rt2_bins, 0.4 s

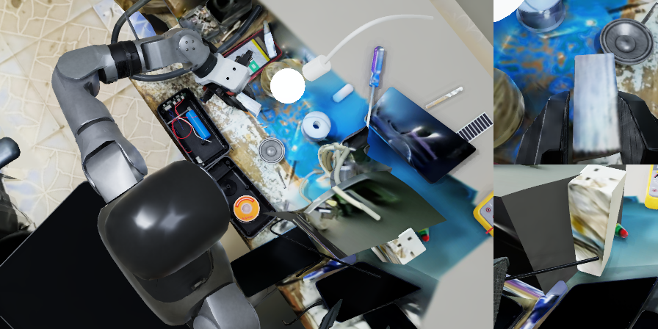R 162 -275 181, 88 37 -29, 38 -93 -5, 82. L 257 143 85, 25 -74 -63, -95 -32 1, 22. Camera 67 -94 1208, 10 13 -99, 78 -62 0

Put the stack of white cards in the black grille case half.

0 128 128 128 128 128 128 0 78 86 127 128 128 93 255
